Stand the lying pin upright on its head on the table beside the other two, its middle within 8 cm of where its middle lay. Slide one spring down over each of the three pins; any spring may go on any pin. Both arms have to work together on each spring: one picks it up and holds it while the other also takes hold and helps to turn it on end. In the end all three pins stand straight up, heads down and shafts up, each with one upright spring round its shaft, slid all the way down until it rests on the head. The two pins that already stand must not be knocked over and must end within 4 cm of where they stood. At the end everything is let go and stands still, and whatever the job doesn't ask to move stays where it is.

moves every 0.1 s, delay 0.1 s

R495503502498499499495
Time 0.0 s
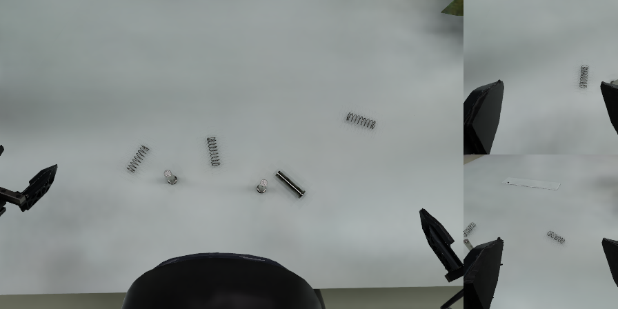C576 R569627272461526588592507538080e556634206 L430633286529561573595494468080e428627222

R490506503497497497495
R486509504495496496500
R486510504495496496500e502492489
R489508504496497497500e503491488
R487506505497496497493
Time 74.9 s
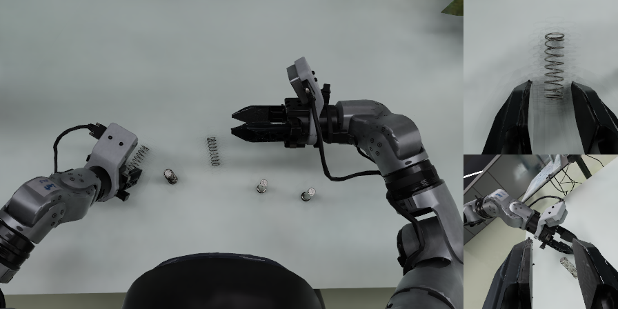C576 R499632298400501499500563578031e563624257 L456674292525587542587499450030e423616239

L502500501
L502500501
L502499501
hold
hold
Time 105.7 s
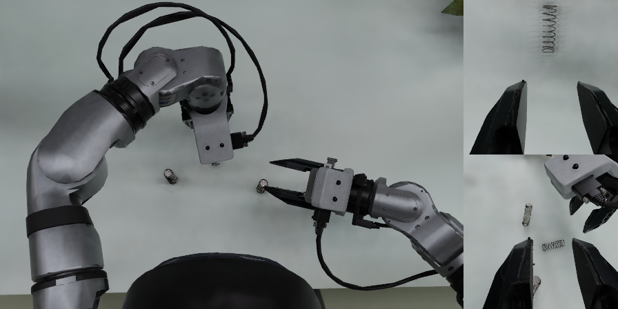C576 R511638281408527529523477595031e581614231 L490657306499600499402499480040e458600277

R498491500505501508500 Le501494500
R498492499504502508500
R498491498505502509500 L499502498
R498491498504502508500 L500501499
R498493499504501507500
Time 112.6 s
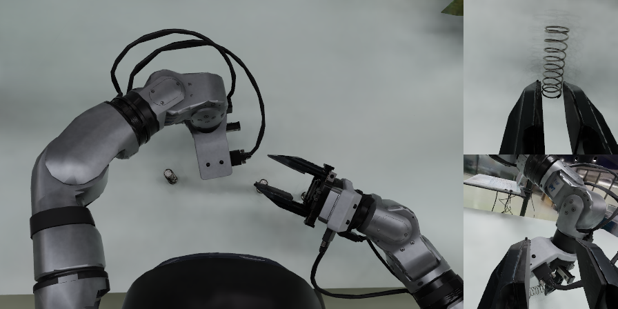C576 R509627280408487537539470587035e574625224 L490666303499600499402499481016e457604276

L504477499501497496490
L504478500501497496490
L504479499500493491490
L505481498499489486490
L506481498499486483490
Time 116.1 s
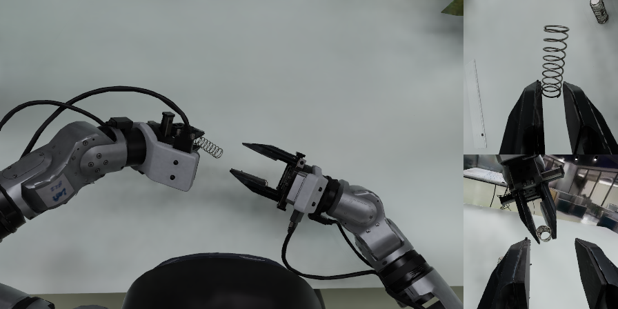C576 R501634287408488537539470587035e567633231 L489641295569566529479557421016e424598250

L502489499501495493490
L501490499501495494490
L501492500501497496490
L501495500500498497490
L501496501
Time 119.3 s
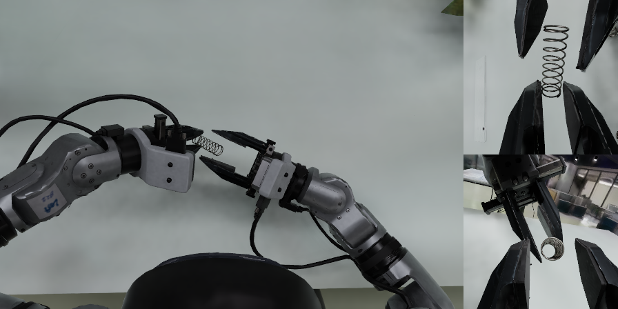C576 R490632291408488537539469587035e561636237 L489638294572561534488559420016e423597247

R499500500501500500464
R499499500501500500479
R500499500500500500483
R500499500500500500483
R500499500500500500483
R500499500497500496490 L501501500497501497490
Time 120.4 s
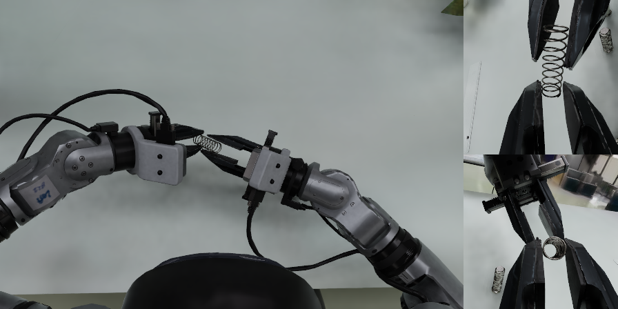C576 R490633291408511537533474590017e565631242 L490639294582550527499549413016e423600248

R500500501484500482490 L504502497484500481490
R500501500484501483490e495488530 L504501497485500481490
R500500501485501483490e490488533 L504501496485500481490
R501501501484502482490 L503500497485500481490
R501499502485501483490 L504500497485500481490
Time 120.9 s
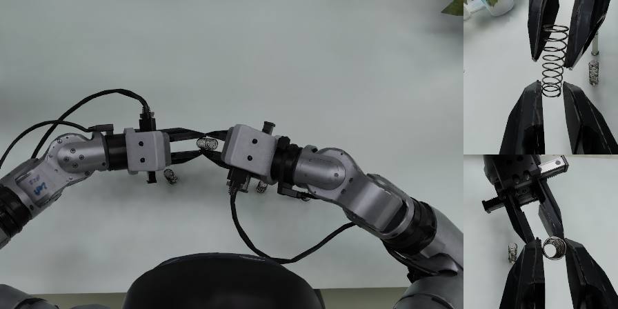C576 R489633291416545531527485595017e564624255 L491640293594529519511528405016e425607249

R503501502484502482490 L503500498484500481490
R502499502489501490490 L503501498489500488490
R502499502494502496490 L501501499494500494490
R501499502
R501498503
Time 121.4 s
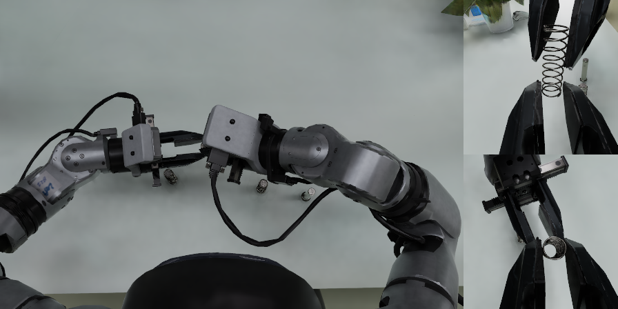C576 R489633291425561525526493596017e558619265 L493640292598515515513513402016e426612250

R501498503
R501497503
R501498503
R500498502
R500498502
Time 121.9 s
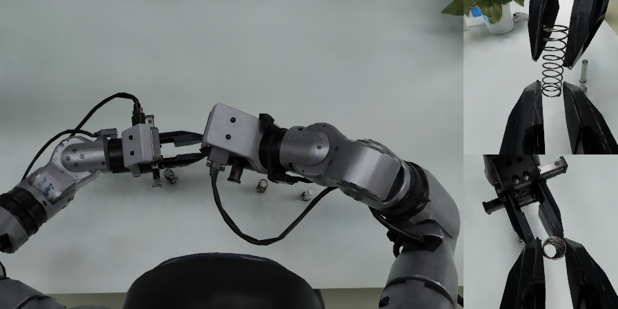C576 R489633291424561524526494596017e558619265 L493640292598515515513513402016e426612250

R500499502
R500499502
hold
hold
L499501500500500501517
L500501500500500501517
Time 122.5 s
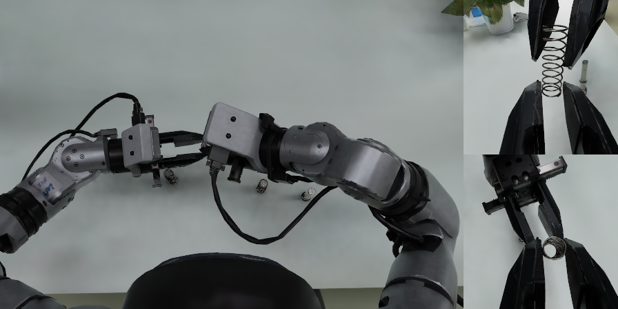C576 R489633291424561524526494596017e558619265 L493640292598515516514513402018e426612250

L500500500500500501514
R501502498 L501497499
R501502498 L501497499
R501502499 L501497499
L500498500
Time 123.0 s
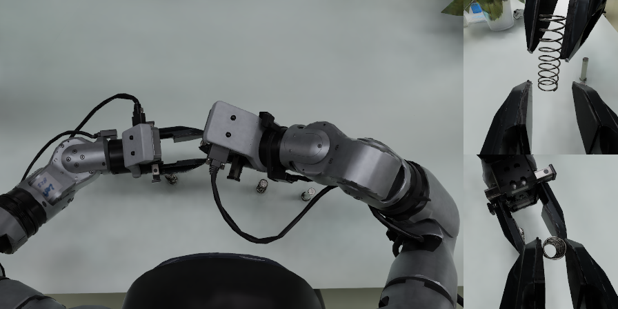C576 R489632292424560525527494596017e559619265 L493640292597516516514512402032e426611250

R505503497 L495497499
R510506494499499498490 L489495499
R513506493 L485494500
R513505494499499499490 L484494500
R513505494498499499490 L484494500
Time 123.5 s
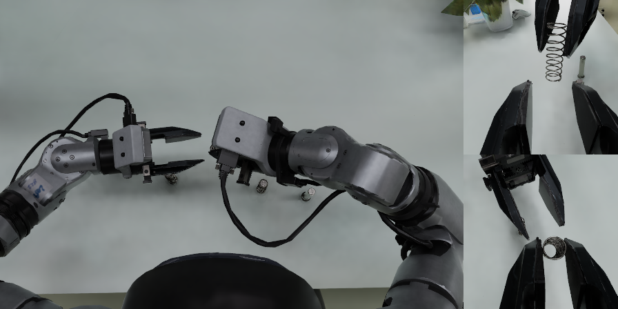C576 R494635290426563524526495596017e562618262 L489639291598516515513513402032e425610248

R511503496e515492492 L485495500
R511503495499499499490e515491491 L489496502
R511506492 L491498504499497500500
R512507491498498499490 L491499505498495501500
R513506492 L491499505498495501500
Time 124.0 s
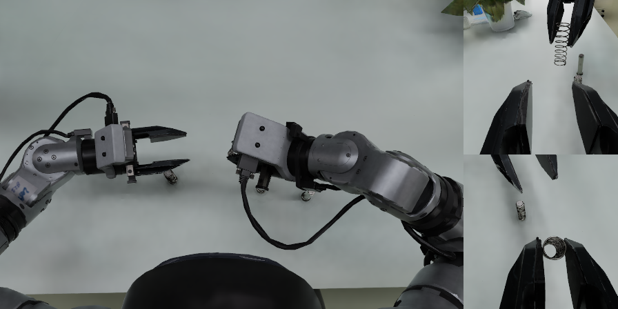C576 R500637288427565522526496597017e568616258 L484637291597517516514513402032e424608247

R513505494499499498490 L492499504497495500500
R513505494499499498490 L492500504497495500500
R513504495 L491500504497495501500
R512504496499499499490 L493500504498496501500
R511504496 L494500504497496501500
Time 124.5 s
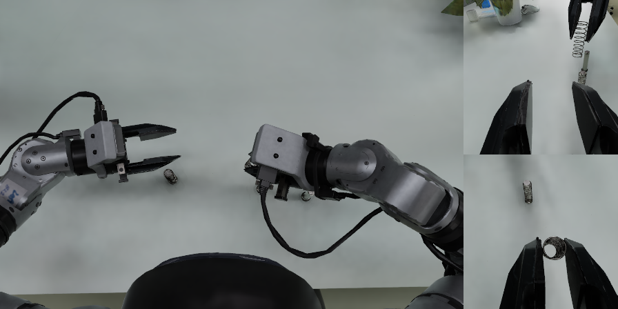C576 R506640285429567520524497597017e574614253 L481637292596519521519511402032e423606245

R512504496499499499490 L495500504497495501500
R514505495 L495501505497494501500
R514504495500499498490 L495501505497494501500
R514505495500499498490 L495501505497494502500
R515505496499499498490 L494502505496494502500
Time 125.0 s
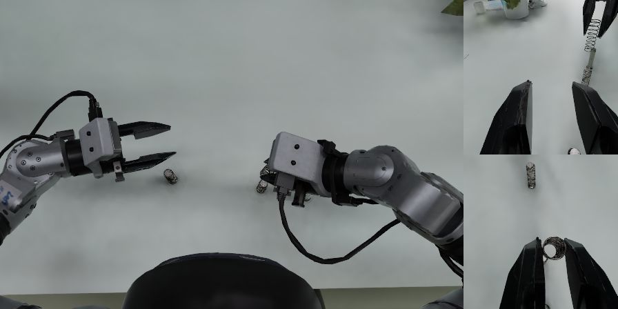C576 R512643283430570518523499597017e577612247 L479637294594522526525509404032e422604244

R514505495 L495502505497494502500
R512504497500500499490 L496501505497495501500
R512503497500500498490 L496501504497495501500
R514504497 L496501505497495501500
R516506495499500498490 L495502505497494502500
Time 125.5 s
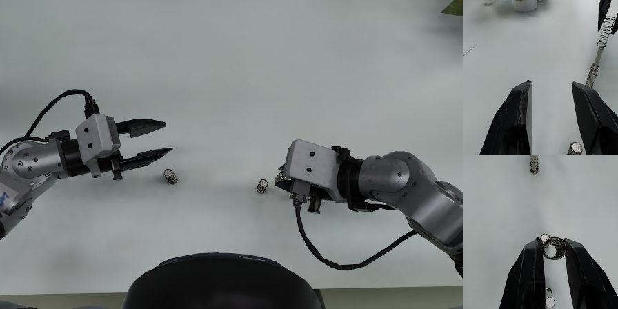C576 R518645281432572516522500597017e580609242 L477637295591525531531506405032e422602243

R515506495499499498490 L495502505497494502500
R514504497 L495502505497494502500
R513504497499500498490 L495502505497495502500
R512504497 L496502504497496501500
R511504497 L496502504497496501500
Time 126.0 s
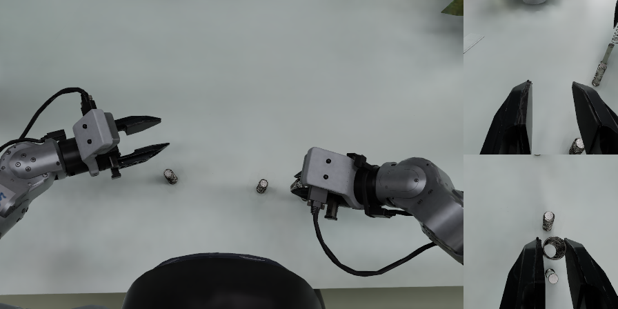C576 R523647279433573514522501598017e582606238 L476637297589529536536505407032e421600242

R511504497500500499490 L496502504497496501500
R508502499 L496502503498496501500
R505501500 L495502504497495502500
R503501500 L494502505497493502500
R503501500 L493503506496493503500
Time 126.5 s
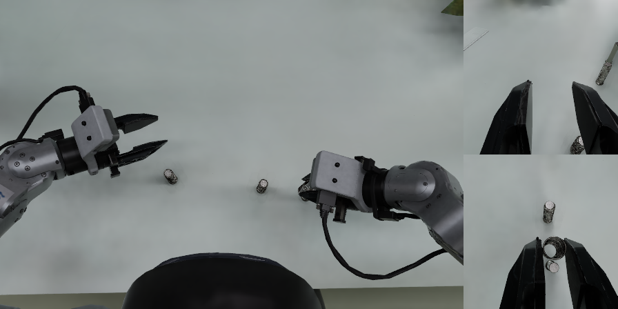C576 R525648278434573514521501598017e583605236 L475638298586532540541504409032e421599242

R503501500 L494503506496493502500
R502501500 L494503506496494502500
L494503505497494502500
L495502504498495502500
L495502504498495502500
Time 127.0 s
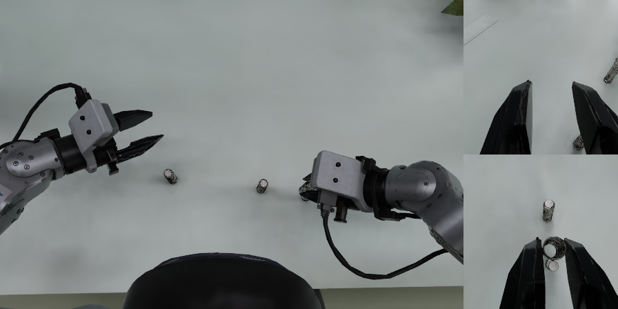C576 R526648278434574514522501598017e583605235 L473639300581537545548502412032e421598241

L495502505497495501500
L494502506497494502500
L494501506497494502500
L494501506497494502500
L494501506497494502500
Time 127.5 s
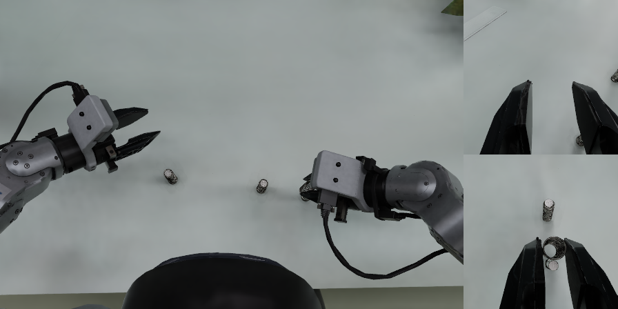C576 R526648278434574514522501598017e583605235 L471639301577541549553500415032e421597241

L494501506497493502500
L495501504498495501500
L497500503499497501500
L498500502
L498500502
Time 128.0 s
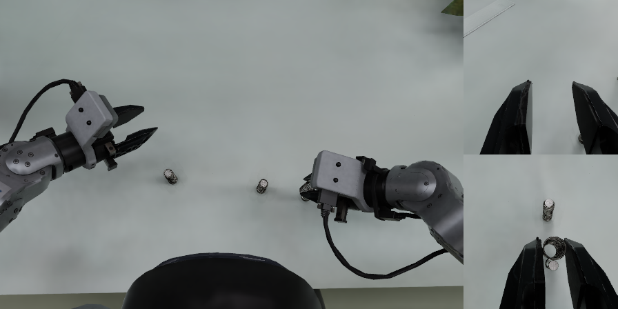C576 R526648278434574514522501598017e583605235 L470640302574544552558499418032e421596240

L498499502
L498500502
L498500501
L498500501
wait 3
R503501500500499499490
R504502500
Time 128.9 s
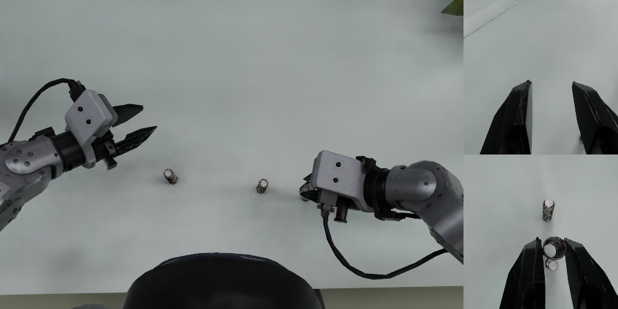C576 R526648278434574514522501598017e583605235 L470640303573544552558499419032e421596240

R505502500
R505502500500500499490
R505502501
R505502501
R505502501
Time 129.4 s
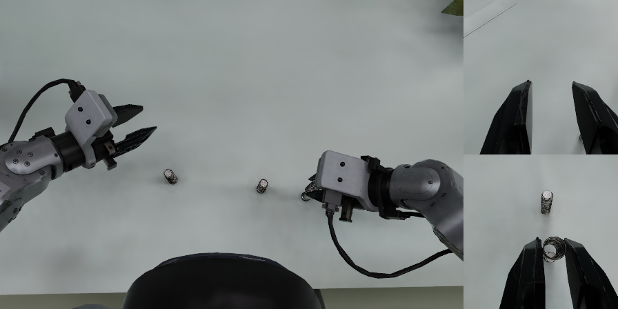C576 R529649279436575514521500598017e583604235 L470640303573544552558499419032e421596240

R504503500500500499490
R503502502
R502503501
R501504500
R499505500
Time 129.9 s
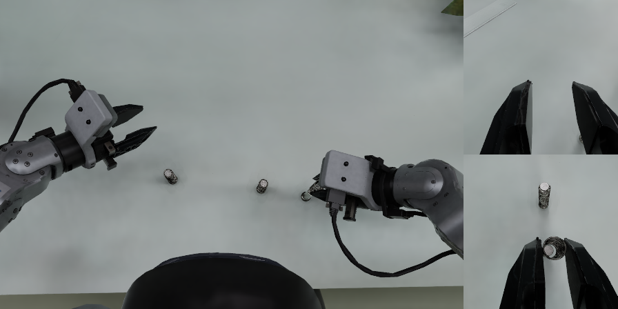C576 R530651279437576514522500598017e583604235 L470640303573544552558499419032e421596240

R499504499
R499502499
R499500500
hold
hold
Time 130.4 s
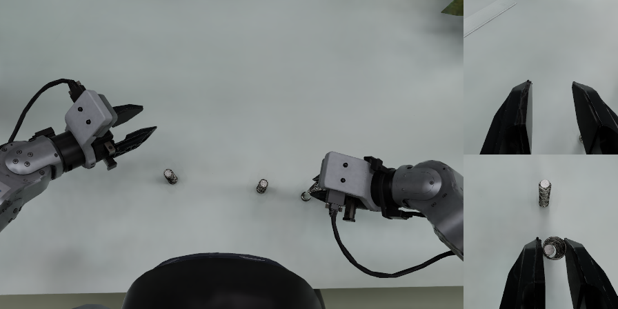C576 R530652279436576514521500598017e583605234 L470640303573544552558499419032e421596240

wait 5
R500501500
R500502500
R501503500
R501504500
R501505500
R500506499
R500506499
